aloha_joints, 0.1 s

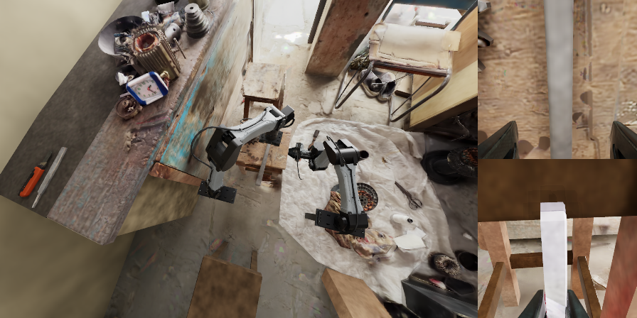R joints 18 167 69 79 -69 -18, 358 -31 -121, 3 99 -12, 100 -3 0, 14. L joints -36 116 93 -67 0 -33, 311 85 71, 0 0 -100, -6 -100 -1, 56. Camera -15 85 804, 26 18 -95, 24 -96 -12
[-0.626, 2.027, 1.615, -1.163, -0.008, -0.568, 0.57, 0.309, 2.922, 1.204, 1.381, -1.210, -0.318, 0.14]

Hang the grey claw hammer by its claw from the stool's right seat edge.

[-0.626, 2.027, 1.616, -1.163, -0.008, -0.568, 0.56, 0.312, 2.983, 1.235, 1.398, -1.201, -0.305, 0.00]
